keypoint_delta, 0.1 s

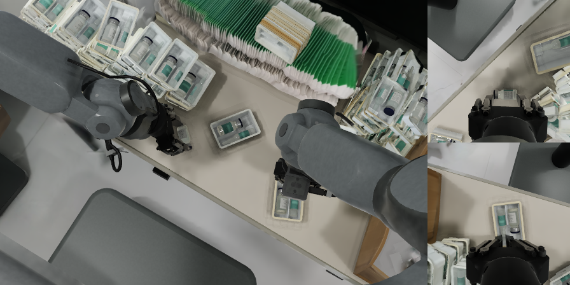R 170 1075 239, 9 100 -2, -97 9 23, 10. L -63 1075 345, 36 93 10, -26 0 97, 52. Camera 1095, 0 96 30, 100 0 0

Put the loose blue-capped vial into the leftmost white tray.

R500500500494501502506500499 L500500500502500493498500507
